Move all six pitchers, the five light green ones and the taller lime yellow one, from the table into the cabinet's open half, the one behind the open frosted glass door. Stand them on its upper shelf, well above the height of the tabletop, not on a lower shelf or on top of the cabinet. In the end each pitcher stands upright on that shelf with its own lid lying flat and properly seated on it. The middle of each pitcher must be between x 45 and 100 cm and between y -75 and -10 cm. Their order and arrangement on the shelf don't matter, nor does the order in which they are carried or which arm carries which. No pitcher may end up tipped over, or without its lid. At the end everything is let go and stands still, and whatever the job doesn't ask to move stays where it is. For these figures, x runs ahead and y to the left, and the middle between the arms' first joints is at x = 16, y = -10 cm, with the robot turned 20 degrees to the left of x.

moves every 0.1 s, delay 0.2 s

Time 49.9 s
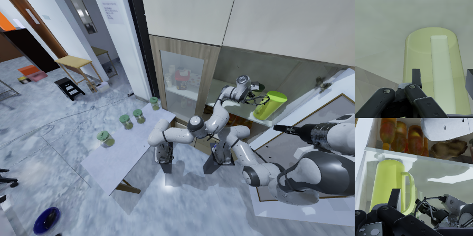C551 R632608320518576562404500527089e623665281 L664655445562569536450500586052e536654351

L372489465494485509500
L360495466493483509500
L356498468492482509500
L355501470492481508500e444496426
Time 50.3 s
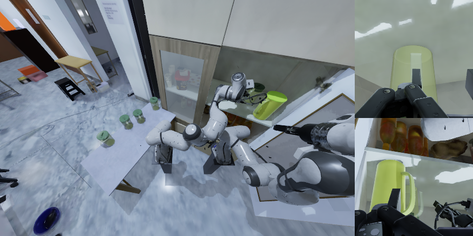C551 R632608320518576562404500527089e623665281 L639649437554574539442499581052e529649332

L356501472493480508500e445501434
L358500471493479507500
L359499470493479506500
L361498470494478505500
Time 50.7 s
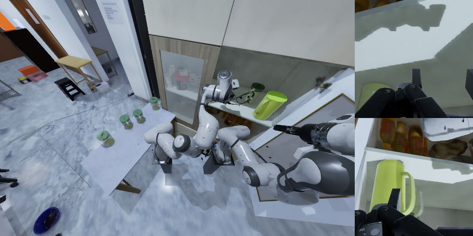C551 R632608320518576562404500527089e623665281 L595648427538584539429500570052e513646311

L362498469495478504500
L363498468495479503500e456525459
L364499467496479503500e456524462
L366500465496480502500
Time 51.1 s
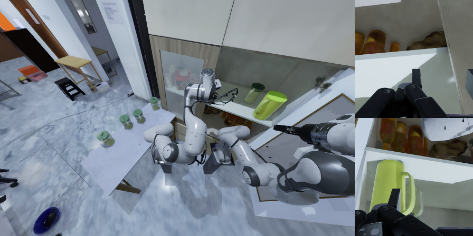C551 R632608320518576562404500527089e623665281 L560648421526589537419500559052e503647301

L367502463496481501500
L369504463496482500500
L370507463497483499500e461527474
L371510462498485499500e462528475
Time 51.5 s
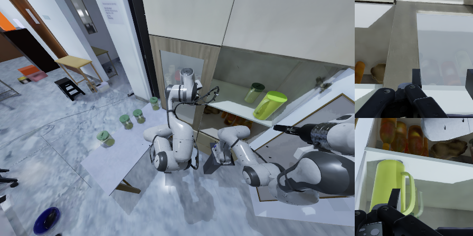C551 R632608320518576562404500527089e623665281 L521647413515593534410499543052e493651294

L373513461499486499500
L376517461500487498500
L377521461500487498500
L379525461502487498500
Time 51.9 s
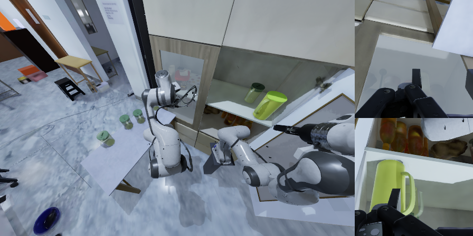C551 R632608320518576562404500527089e623665281 L482648404508594533404498528052e486655289

L380528461503487498500e493528490
L382533460504487498500
L384536461506486498500
L385539463508486498500e511513499
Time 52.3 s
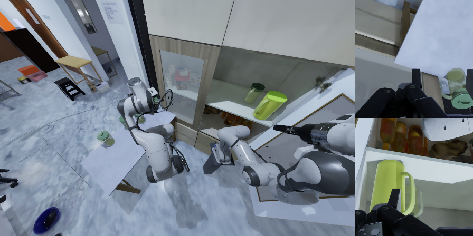C551 R632608320518576562404500527089e623665281 L444653393504594533401499514052e482660286

L386542466510486499500e512504502
L387546466510486499500
L387549466509485500500
L387552468509485499500e490480503
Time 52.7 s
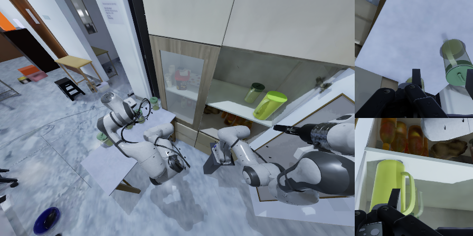C551 R632608320518576562404500527089e623665281 L405664379498591542400499497052e483663286

L386552469510485499500e477476501
L385555467509484499500
L385557465509483500500
L390557468508483500500
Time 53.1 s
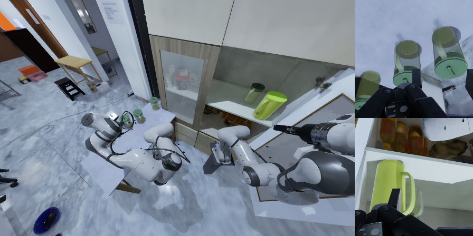C551 R632608320518576562404500527089e623665281 L372677368488585551402498481052e481661286

L395556473509484500500
L407553479508486500500
L416550483507488501500
L431545488506490500500
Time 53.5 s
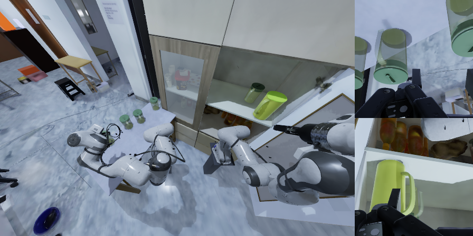C551 R632608320518576562404500527089e623665281 L341692356476579556407498463052e471658285

L442540491505491500500
L455535495504493500500
L464531499503494499500
L477525504502496499500
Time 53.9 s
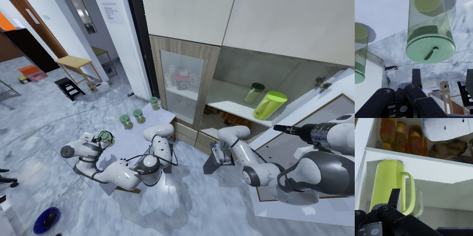C551 R632608320518576562404500527089e623665281 L323700350468575558412498453052e460660283

L487521508502498498500
L493518510501499498500
L495518511
L496518511
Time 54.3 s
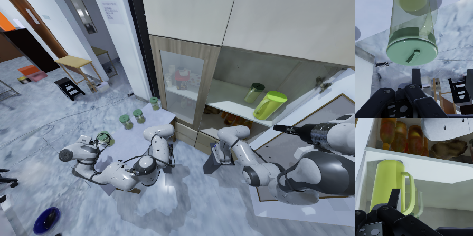C551 R632608320518576562404500527089e623665281 L318702348466574558413498451052e457661283

L496518512501499497500
L497516511501499497500
L498510509
L499504505
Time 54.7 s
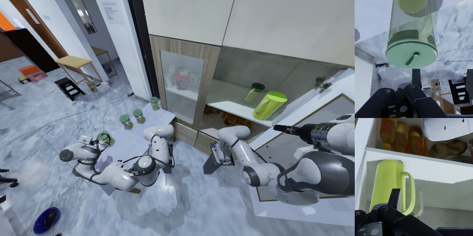C551 R632608320518576562404500527089e623665281 L317705349466574558413499451052e456662283

hold
L501499498
L501499498
L501499498
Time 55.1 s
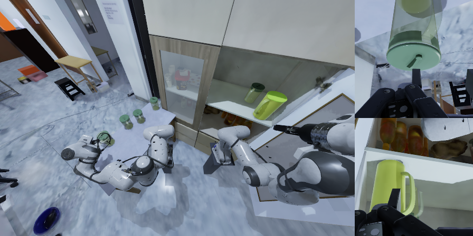C551 R632608320518576562404500527089e623665281 L317707351467575558413500450052e454662283

L501499498
L501499499
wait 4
L500510502501501501500
L499520503
L496539507503500502500
L493553512505500503500
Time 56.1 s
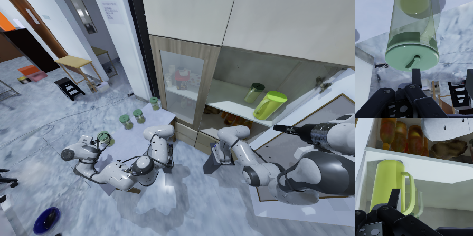C551 R632608320518576562404500527089e623665281 L317708350467575557414500450052e454663283

L491560518506501503500
L490561522507502503500
L488555524506503504500
L487550524505502504500e476523500
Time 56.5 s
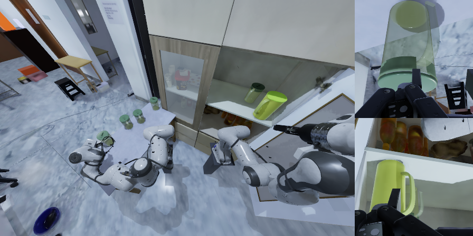C551 R632608320518576562404500527089e623665281 L315725351465573558415501448052e452668282

L486542522504502503500e475516502
L486537519502502503500
L486530514
L486525512
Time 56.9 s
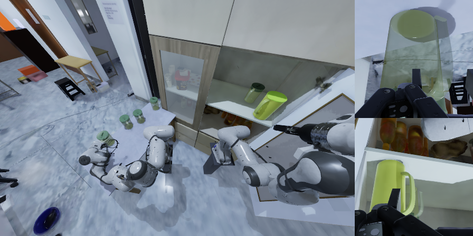C551 R632608320518576562404500527089e623665281 L313738357464570562414502448052e447674282

L488519509
L490515507e484500504
L492510505e488498503
L494507503
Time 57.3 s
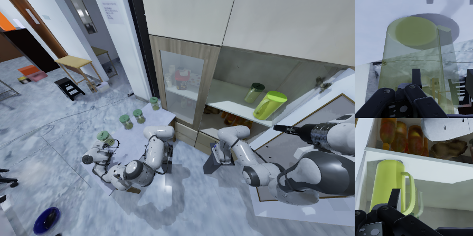C551 R632608320518576562404500527089e623665281 L311745360464570562414501449052e442676282

L496505501
L496504500
L497504500499501500460
L497503501500501500460
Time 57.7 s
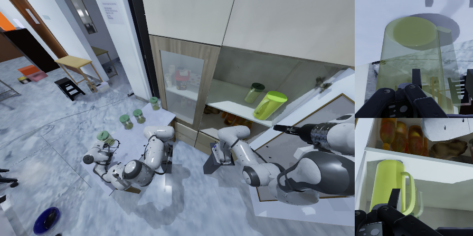C551 R632608320518576562404500527089e623665281 L310746361463569562414500449052e440676283

L498502501500501500460
L499501500500500500460
L500501499499500499470
L502500499499500499479
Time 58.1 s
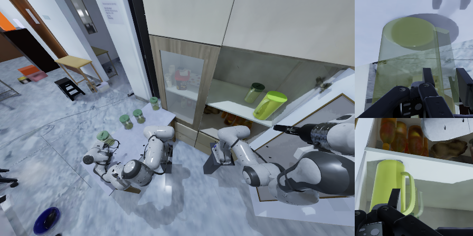C551 R632608320518576562404500527089e623665281 L309747362463569563414500450026e440676283

L502500499499500499480
L502500499499500499480
L502501499
L502501499
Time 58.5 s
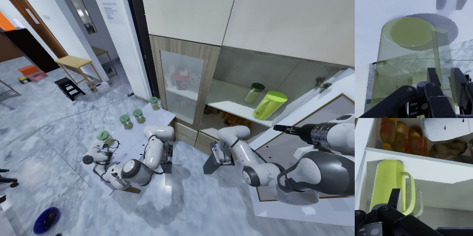C551 R632608320518576562404500527089e623665281 L309747362464569563414500450021e439675283

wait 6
L504488501
L506476502
L516454505500503500490
L525434508501505500490
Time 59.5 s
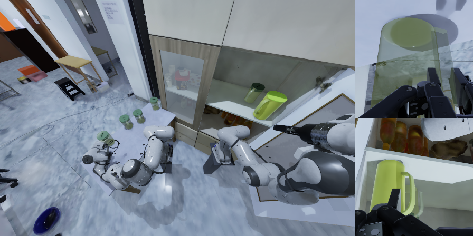C551 R632608320518576562404500527089e623665281 L309746361464570562413500450021e440673283

L541420512500508500490
L553415514500510500490
L563417516500512500490
L567420517500513501490
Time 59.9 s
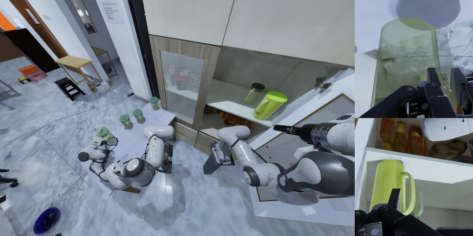C551 R632608320518576562404500527089e623665281 L317727365469570565410501456021e447668283

L570424518500514502490
L570425519501514503490
L571426519501515503490
L571425519502515504490
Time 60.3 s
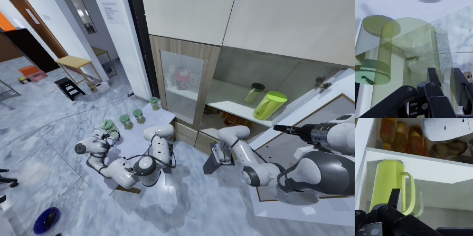C551 R632608320518576562404500527089e623665281 L334708371479571567406503467021e459662283

L571424519503514505490
L571424519504514505490e541511502
L569428517505513505490e539511503
L566432514505512505490
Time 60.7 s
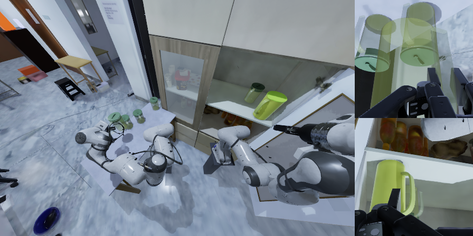C551 R632608320518576562404500527089e623665281 L356689379490573568402504481021e470659284

L555442509504510505490
L547450506504508506490
L530463501504505505490e519512501
L518474497504502505490e516511500
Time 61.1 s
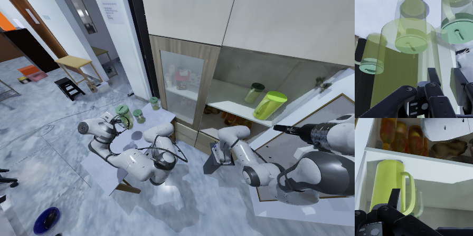C551 R632608320518576562404500527089e623665281 L375672386499572569400504494021e478658286

L509482493504501504490
L505485491503500504490
L504485491503500505490
L503485491503500505490
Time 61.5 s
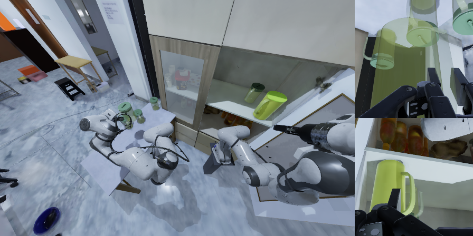C551 R632608320518576562404500527089e623665281 L379669388500571570400504496021e480658286

L503487491503500504490
L503490493502500503490
L502494496
L501497500
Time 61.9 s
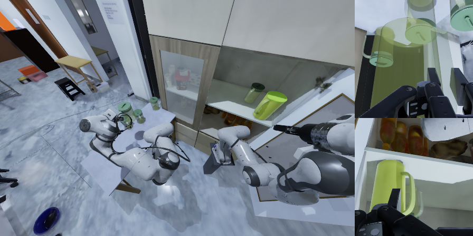C551 R632608320518576562404500527089e623665281 L380667386498570571400501496021e482659286

hold
L499501502
L499501502
L499501502
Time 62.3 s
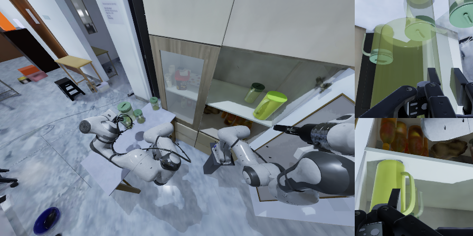C551 R632608320518576562404500527089e623665281 L380665385497569572400500496021e483661286

L499501502
L498501502
L498501501
L498501500
L498501499
L497501499
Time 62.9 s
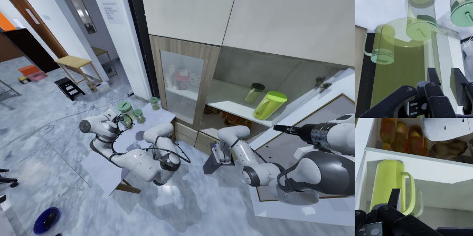C551 R632608320518576562404500527089e623665281 L380665386498569572400500497021e482661286

L497501499
L508493502499501499490
L518485506500503500490
L535471511500505499490
L548461514500507499490e514494506
L562452517501508499490e517496507
L570447516501509500490
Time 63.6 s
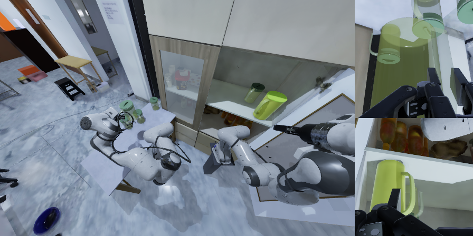C551 R632608320518576562404500527089e623665281 L386661388500570571400500501021e483660286

L576447514501508500490
L579448512501508499490
L581450510501508499490e517505505
L582451509501509499490e516504505
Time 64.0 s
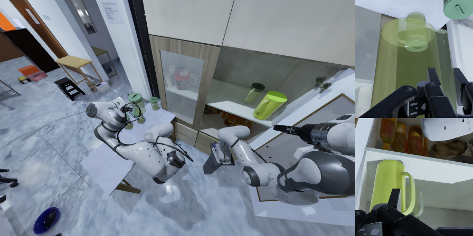C551 R632608320518576562404500527089e623665281 L406646396508570571401499511021e487658288

L583454507501508499490
L584457506501507499490
L585460502501506499490
L587463500501506499490
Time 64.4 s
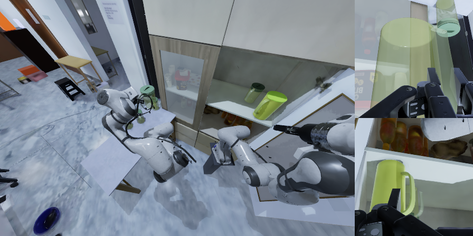C551 R632608320518576562404500527089e623665281 L432632401515570570402499522021e490658290

L589466496501506499490
L590469494501506498490e508511500
L591473492501506498490e507511500
L590476491501505498490
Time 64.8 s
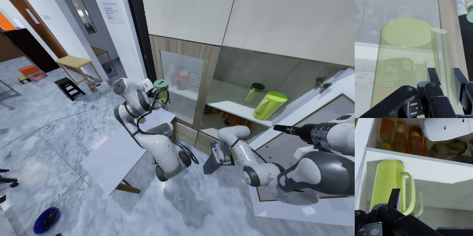C551 R632608320518576562404500527089e623665281 L463620403521570568405499530021e494660291

L590480490500504499490
L591483490500504499490
L591487490500503499490
L590489491500502498490e498505498
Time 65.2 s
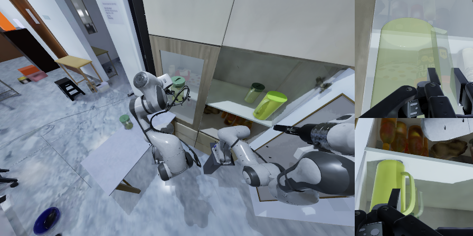C551 R632608320518576562404500527089e623665281 L492614402526570567407499537021e497662291

L590493494500501498490e497503498
L590495496
L589496502501500498490
L588497509502499498490e503492504
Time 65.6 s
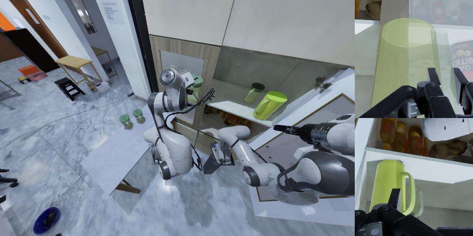C551 R632608320518576562404500527089e623665281 L518612400528571565409499541021e499664292

L586500519502497498490e507488507
L586503526501497497490
L583507535500496497490
L580509544500495497490
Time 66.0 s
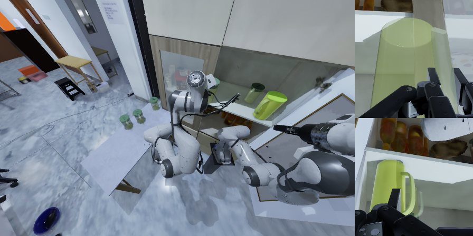C551 R632608320518576562404500527089e623665281 L546615401528570565409497542021e501664293

L573512557500492497490e526474527
L569514566501491497490e530474532
L563517572501490497490
L559518574500490497490
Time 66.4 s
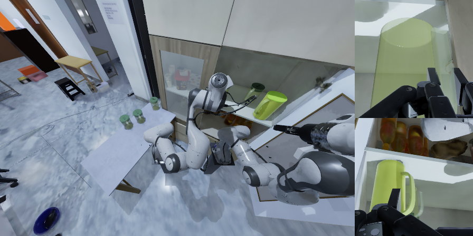C551 R632608320518576562404500527089e623665281 L574623413526570566408497539021e509661300

L553519580501490497490
L550520585501489497490
L545521588501489497490e540485559
L542521589502488497490e537486563
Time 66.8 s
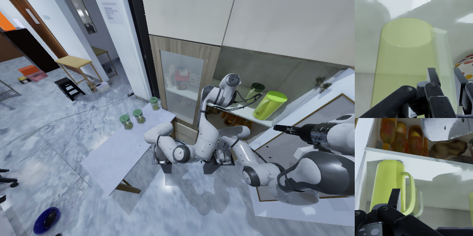C551 R632608320518576562404500527089e623665281 L592634432521571567405498532021e519658311

L538518585501489497490
L535515581501490497490
L530510574501492496490
L526507570502493496490
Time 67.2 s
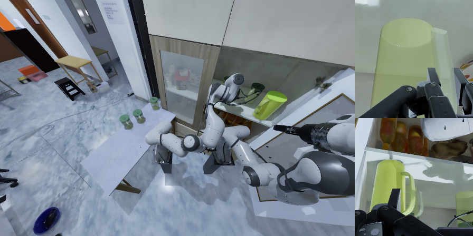C551 R632608320518576562404500527089e623665281 L605645455514571569403497523021e530657327

L519506561502495497490
L514507553501496497490
L507512540501497497490
L502517530501497497490
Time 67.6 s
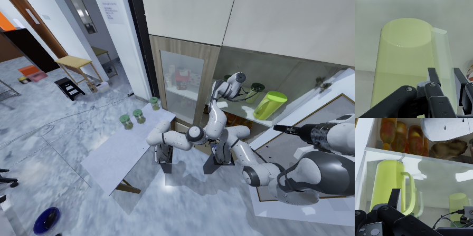C551 R632608320518576562404500527089e623665281 L612650468512571570402498519021e535657340

L497516523502498498490
L494514519502497498490
L490508519502497498490
L488507518502496498490
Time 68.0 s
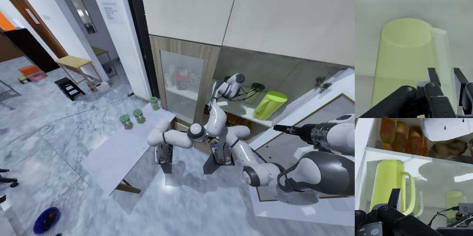C551 R632608320518576562404500527089e623665281 L616655473513571569402499520021e537658344

L487506518502496498490
L486506518502496499490
L486506518502496499490
L486506518502496499490
L487505516502496499490
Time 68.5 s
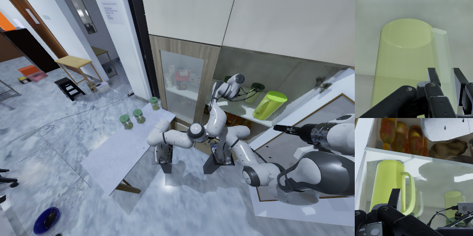C551 R632608320518576562404500527089e623665281 L616655473514571569402499520021e537658344

L490504512
L494503507
L497503504
L499502502
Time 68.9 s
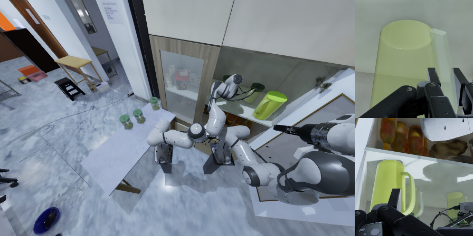C551 R632608320518576562404500527089e623665281 L613656477513569571401501517021e537659344

L500502501
L500502500
L500502500
L500502500
L500502500
L500502500
L500502500
L500502500
L500502500
L500502500
hold
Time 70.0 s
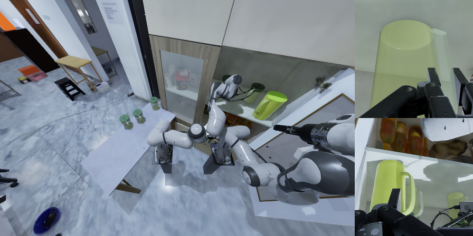C551 R632608320518576562404500527089e623665281 L613656477512569572401500517021e537659344

L500502499499500501532
L500502499499500501532
L500502499499500501532
L502497499500501500523
L503492497500502499514
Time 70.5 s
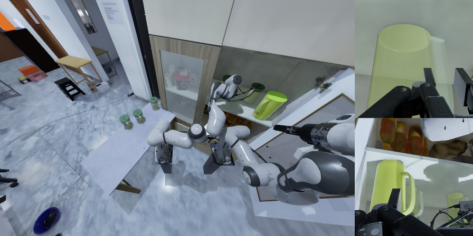C551 R632608320518576562404500527089e623665281 L612658478511570571401499516033e537660344

L504491496500502498506
L503491497
L502492497
L501495498
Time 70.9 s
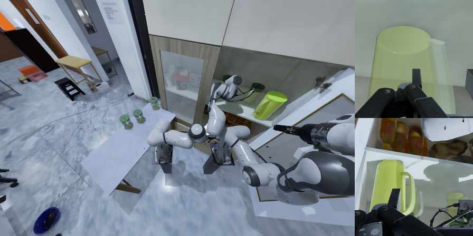C551 R632608320518576562404500527089e623665281 L613658478511569571401499516052e537660345

L501497498
L500499498
L500500499
hold
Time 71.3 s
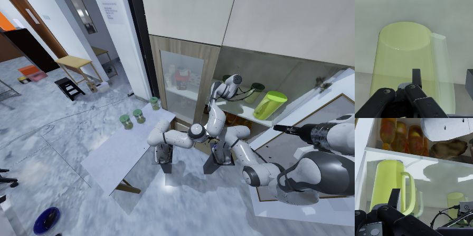C551 R632608320518576562404500527089e623665281 L613656477512569571401500516052e537660345

L500502500
L500502501
L496498490500500501500
L493494480
L481492459499496501500
L468491442498493501500
